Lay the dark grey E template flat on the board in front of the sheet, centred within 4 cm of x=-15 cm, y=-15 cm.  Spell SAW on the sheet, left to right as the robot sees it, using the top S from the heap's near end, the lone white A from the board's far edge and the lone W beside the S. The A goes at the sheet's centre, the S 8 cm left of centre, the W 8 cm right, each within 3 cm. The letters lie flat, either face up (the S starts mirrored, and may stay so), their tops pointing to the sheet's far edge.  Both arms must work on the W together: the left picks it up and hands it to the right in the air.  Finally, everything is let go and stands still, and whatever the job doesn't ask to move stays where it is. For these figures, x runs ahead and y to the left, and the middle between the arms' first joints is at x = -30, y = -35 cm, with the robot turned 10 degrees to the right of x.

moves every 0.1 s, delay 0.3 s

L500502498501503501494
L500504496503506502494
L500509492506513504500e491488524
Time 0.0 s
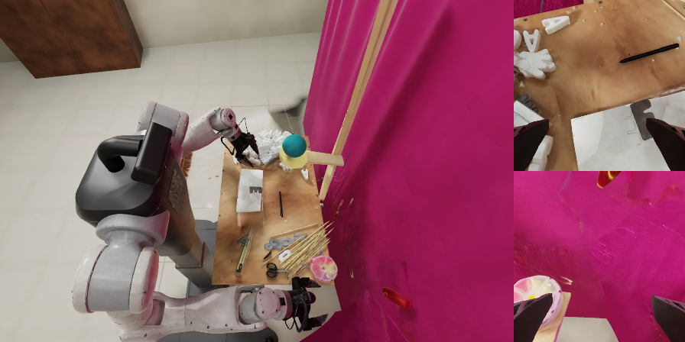C556 R553723271582555513516499401080e422688257 L496726421554582480468497405080e401680383

L500513488508518505500e490483534
L498518484511525508500
L499521481512528509500
L500521480512530509500
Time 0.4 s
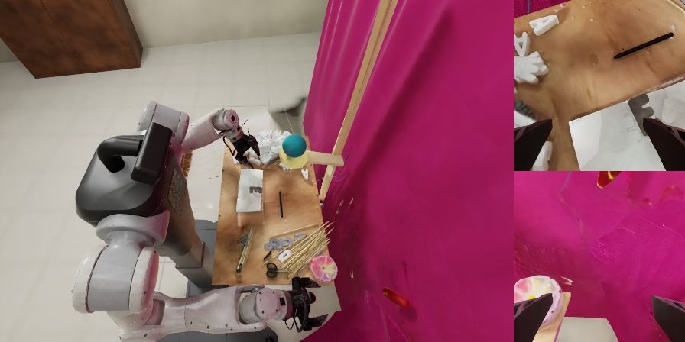C556 R553723271582555513516499401080e422688257 L496728419549585478457502410075e401678389

L500521480512530509500e515481543
L502520481513530509500e520479544
L499521481513530509500
L501520480513530508500
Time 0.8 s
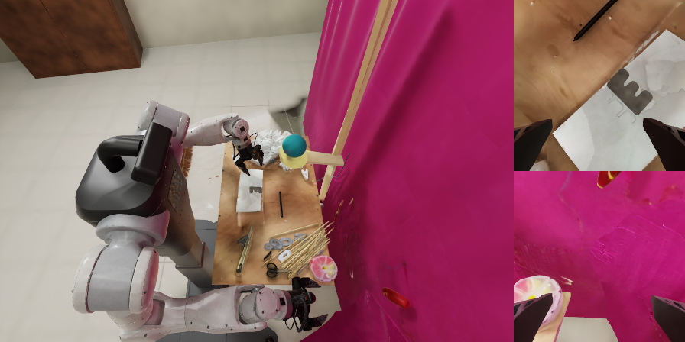C556 R553723271582555513516499401080e422688257 L496736412529593478425508435075e403672403

L502519481513530508500
L502516483511526508500e537490522
L502514485509522507500e534491517
L502509492507515504500
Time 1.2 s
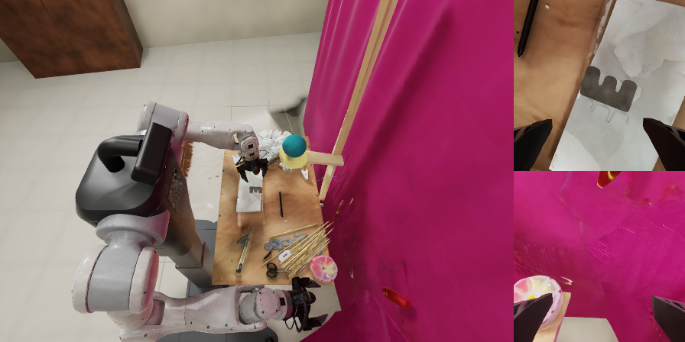C556 R553723271582555513516499401080e422688257 L496745405509599489404506474075e412667416

L502506493504510502500
L502503498502505501500
Le505496504
Le503496504
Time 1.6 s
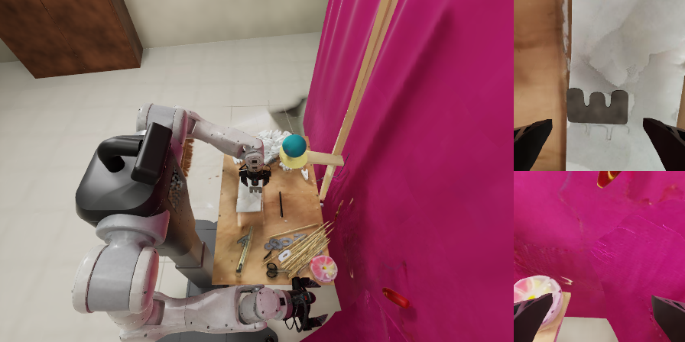C556 R553723271582555513516499401080e422688257 L497750400499600499400499501075e423665421

hold
hold
hold
L500503499
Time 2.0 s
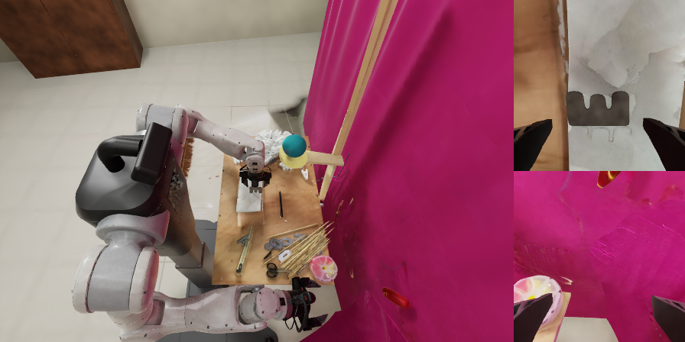C556 R553723271582555513516499401080e422688257 L497750399499600500400499504075e425664422

L500506498
L499512496
L500515495e506501500
L499517494e506501500
L499516497
